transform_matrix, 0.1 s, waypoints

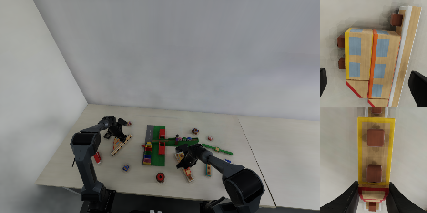R 213 -173 76, 2 1 -100, 50 -87 0, 31. L 365 315 52, 0 0 -100, -46 -89 0, 99. Camera -93 -7 906, 69 4 -72, 10 -99 3
right matrix: 0.865 0.502 0.017 0.213 0.502 -0.865 0.012 -0.173 0.021 -0.002 -1.000 0.076; gripper: 0.031
left matrix: 0.888 -0.461 0.001 0.365 -0.461 -0.888 -0.003 0.315 0.002 0.002 -1.000 0.052; gripper: 0.099

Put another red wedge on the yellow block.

right matrix: 0.864 0.503 0.002 0.210 0.503 -0.864 0.004 -0.175 0.004 -0.002 -1.000 0.070; gripper: 0.028
left matrix: 0.891 -0.455 0.005 0.365 -0.455 -0.891 -0.004 0.316 0.006 0.001 -1.000 0.052
